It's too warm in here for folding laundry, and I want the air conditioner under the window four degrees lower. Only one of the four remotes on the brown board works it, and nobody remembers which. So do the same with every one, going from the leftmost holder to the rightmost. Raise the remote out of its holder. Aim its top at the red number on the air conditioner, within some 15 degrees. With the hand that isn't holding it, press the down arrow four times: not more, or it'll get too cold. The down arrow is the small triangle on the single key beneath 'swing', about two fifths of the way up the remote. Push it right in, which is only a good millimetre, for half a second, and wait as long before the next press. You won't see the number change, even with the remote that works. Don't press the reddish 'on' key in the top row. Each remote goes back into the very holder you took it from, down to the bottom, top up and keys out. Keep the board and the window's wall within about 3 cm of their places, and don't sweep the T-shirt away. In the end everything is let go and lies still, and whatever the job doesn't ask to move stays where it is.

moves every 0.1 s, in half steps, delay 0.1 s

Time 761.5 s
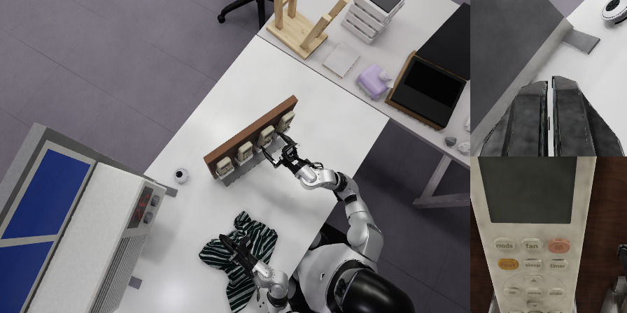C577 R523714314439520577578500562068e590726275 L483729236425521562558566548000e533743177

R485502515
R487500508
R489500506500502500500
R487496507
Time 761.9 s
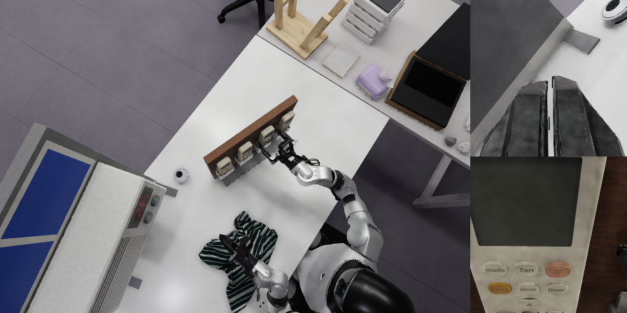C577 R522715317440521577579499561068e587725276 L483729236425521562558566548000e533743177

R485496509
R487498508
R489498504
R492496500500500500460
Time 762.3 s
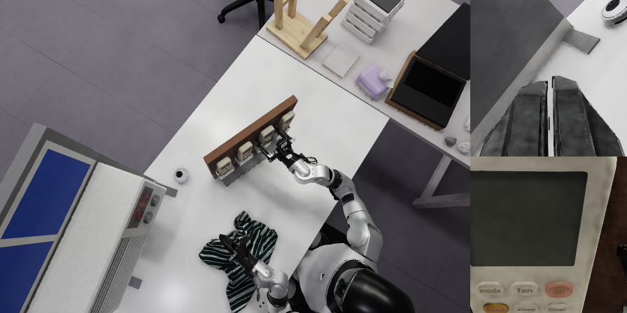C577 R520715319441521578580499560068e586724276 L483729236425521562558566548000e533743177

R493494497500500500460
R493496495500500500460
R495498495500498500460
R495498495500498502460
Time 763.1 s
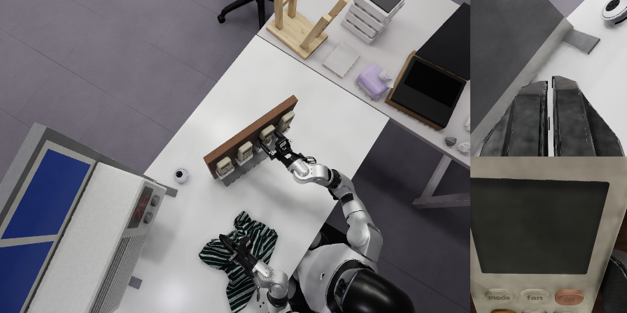C577 R519714319441521578580499560047e585724276 L483729236425521562558566548000e533743177

hold
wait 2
R502474500 L500500502
R504450497 L501500504
R506428497 L501498506
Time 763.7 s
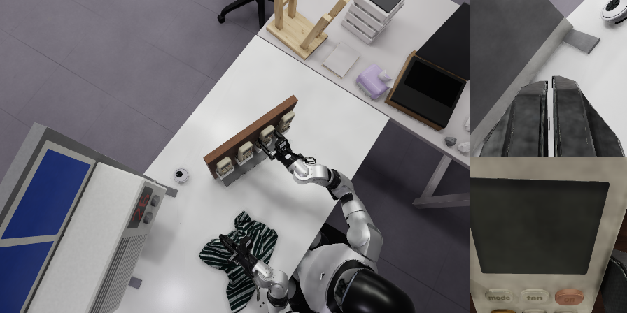C577 R519710318440520578579499561047e584722277 L483729236425521562558566547000e533743177

R508422499 L502498510
R506446501 L502496510
R513464493 L502496510498500500500
R518474486 L502496512
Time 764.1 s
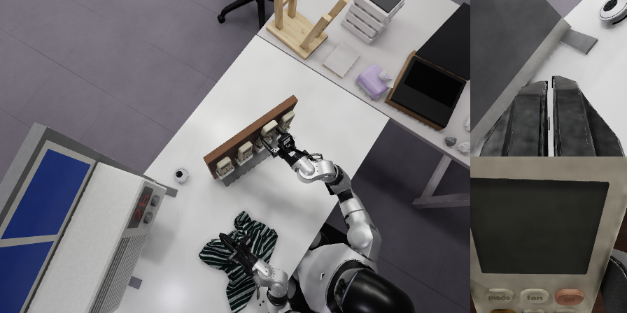C577 R519699318441519578579499561047e580716279 L483729237425522562558566547000e532743178

R501480461497492494490 L504496511
R479492441499484492490 L502496510500502500500
R467504435498480490490 L501494508
R457514435498478488490 L502496510
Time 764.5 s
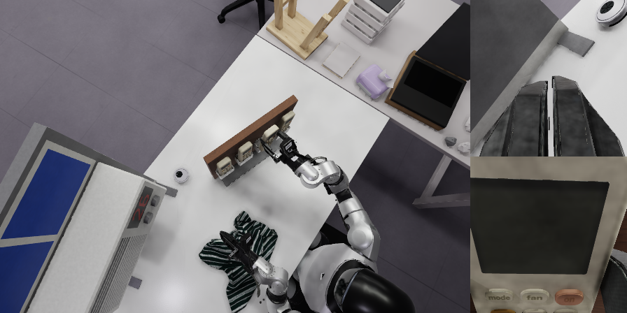C577 R518696311437521575576498565047e577714279 L483729239425523563559566546000e532743179

R450520438495476487490 L502494510
R443524435495474485490 L502494510
R459520457497482486490 L501494508
R460524459495484485490 L501496508498500500500
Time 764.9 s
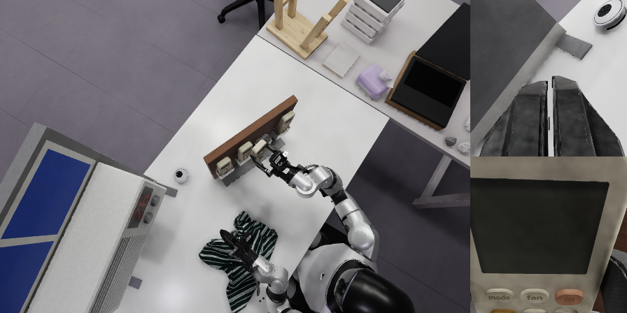C577 R510698300429526565566495575047e571713278 L483729240426523563559566546000e531742180

R453526456495482483490 L501494508
R441532444492478481490 L501494508
R458526463495484485490 L501496506
R458528463495484483490 L501496506498502502500
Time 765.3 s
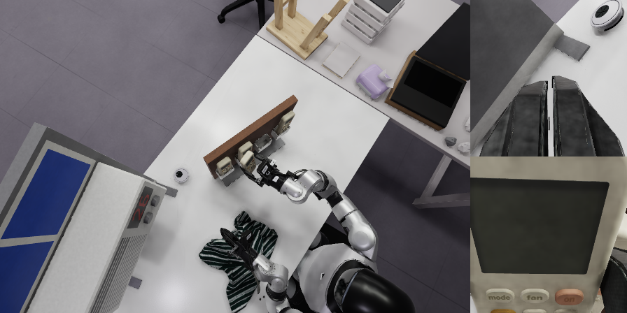C577 R502702292425534556557493582047e566711276 L483729241426524563560566545000e531742181

R453526458494484481490 L501494506
R439530444492480477490 L503492507
R459526465495488483490 L501492506
R461530467495490483490 L501494504
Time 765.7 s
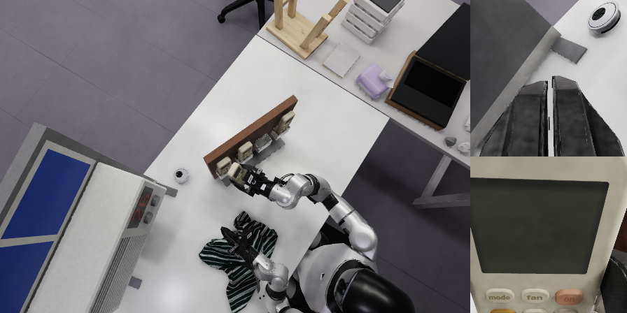C577 R492707283423545545546491588047e559708272 L484729242427524564560567544000e530742182

R458530461492488481490 L501494504
R445532443490484478490 L503494506
R463526466494490481490 L503492506
R467530464494492481490 L503492504500502502500
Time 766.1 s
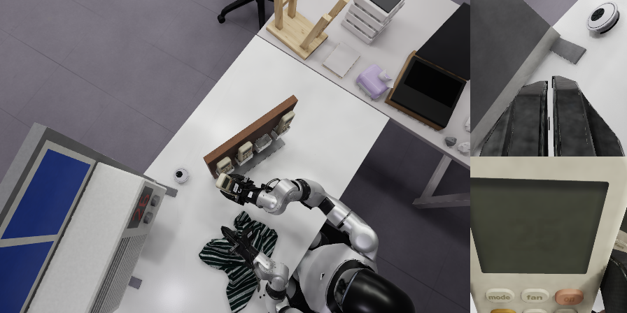C577 R485711274425555536538491592047e553704267 L484729243427524564560567544000e530741182

R464532458494492481490 L501492504
R454534441490490478490 L503492506
R469526463493494483490 L503492504
R475530464495496485490 L503494504
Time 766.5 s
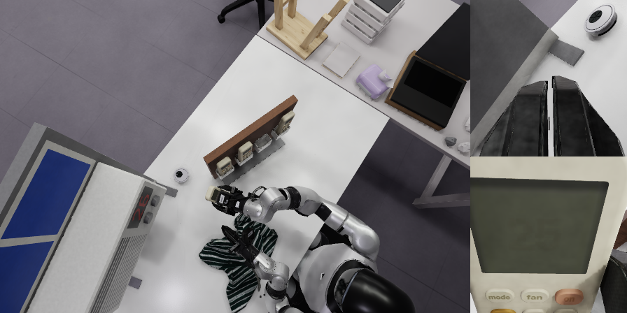C577 R479716267429564529532492594047e548700262 L485729243427524564561567543000e530741183

R475530456495496487490 L503494504498500502500
R471528444493496487490 L503494504
R478524457496498489490 L503494504
R486520470498500490490 L500498502
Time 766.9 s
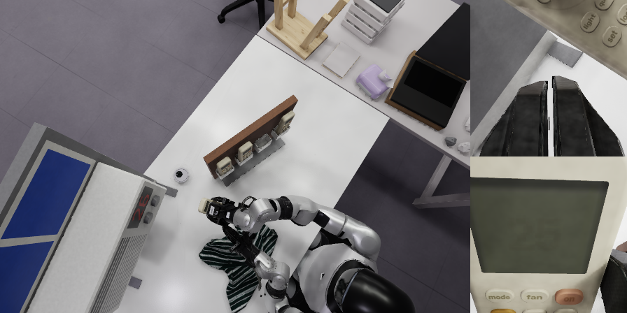C577 R475721258433571524528494596047e544696255 L485729244428525564561567543000e530741183

R491516473499500492490 L500498502
R493512475 L501496504
R494508481499500496490 L503496504
R495504485 L502498502e511504504
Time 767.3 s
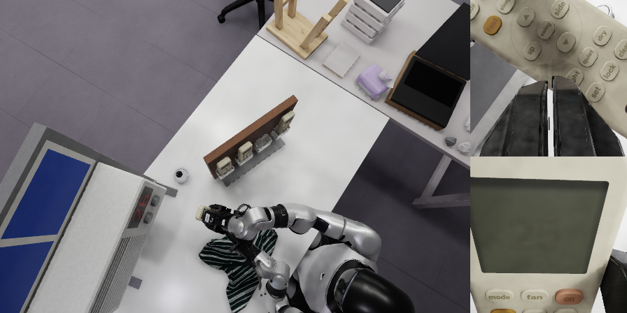C577 R473724252437574522527494596047e542694250 L485729244427525564561567543000e530741183

R495504487502498498490 Le513506504
R495502487 L500496502
R495502487 L496494501
R495502487502500498490 L498496500
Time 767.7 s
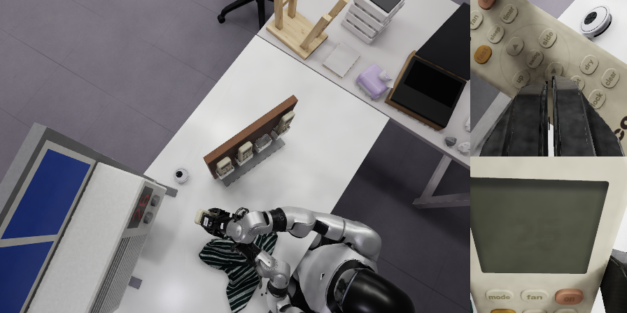C577 R473726250438575521526495596047e542693248 L486729244428525564561567542000e531742184

R496498491 L500496500
hold
R499498504
R498496502
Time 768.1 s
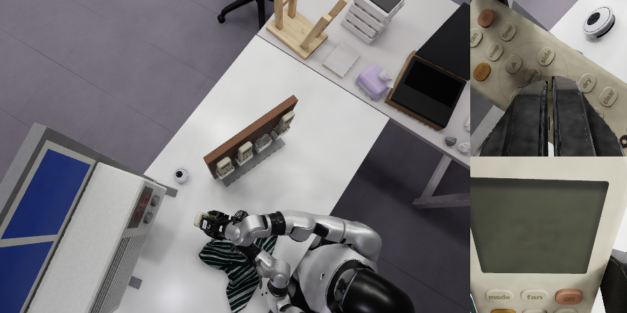C577 R472726248439576520526495596047e541692245 L486729244427524564560568543000e532742184

R500496502
R500496502
hold
hold
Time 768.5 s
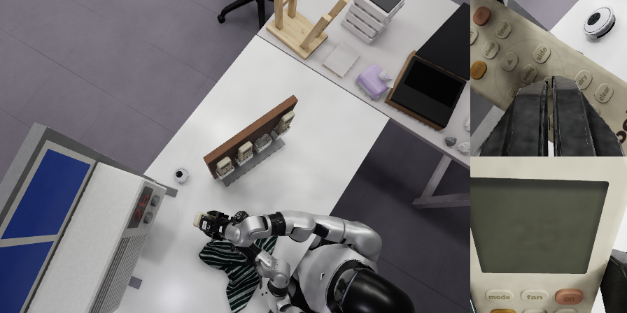C577 R472725248438575521526494596047e541692245 L486729244427524564560568543000e532742184

hold
hold
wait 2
L491496504504502501500
L483492507509504502500
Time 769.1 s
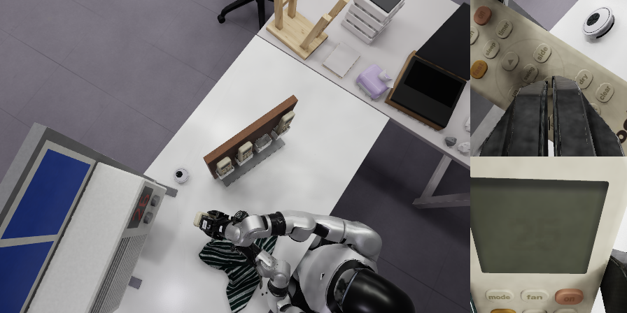C577 R472726248438576521526494596047e541692245 L486729245427524564560568543000e532742184

L483498505506502501500
L491504504
L494508501500500498500
L496508501
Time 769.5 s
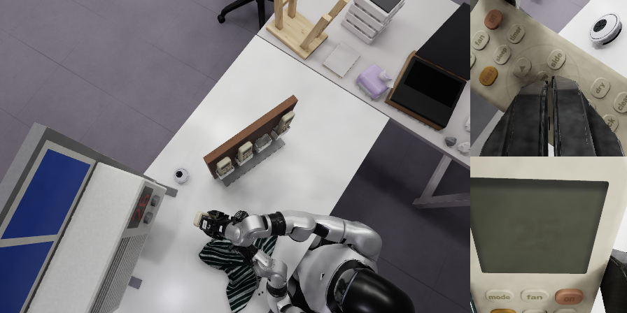C577 R472726248438576522526494596047e541692245 L483728245427521565559568544000e532742184

L496510501497500496500
L496510501
L494514501495498497500
L494516501495498497500
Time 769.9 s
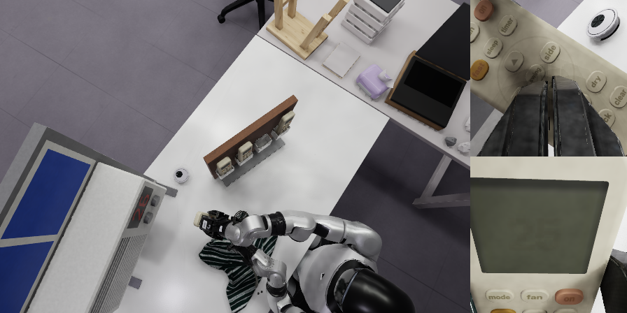C577 R472726248438576522526494596047e541692245 L483730245427523565559568543000e532742183

L494514501
L496512501495500497500
L496510499
L498510498
